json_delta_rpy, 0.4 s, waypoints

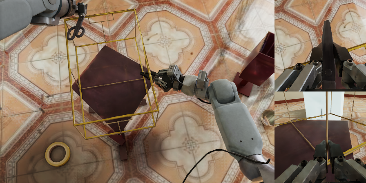R 575 46 319, 21 96 -17, 98 -21 1, 5. L 714 282 462, 58 -9 -81, 2 -99 12, 16. Camera 127 4 1186, 39 6 -92, 14 -99 0

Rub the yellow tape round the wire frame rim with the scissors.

{"right": {"position": {"x": -1.9, "y": -2.1, "z": -6.9}, "rotation": {"roll": -0.9, "pitch": 0.7, "yaw": 0.0}, "grip": 0.00}, "left": {"position": {"x": 3.6, "y": -33.6, "z": -3.3}, "rotation": {"roll": 0.3, "pitch": -0.9, "yaw": -0.5}, "grip": 0.00}}
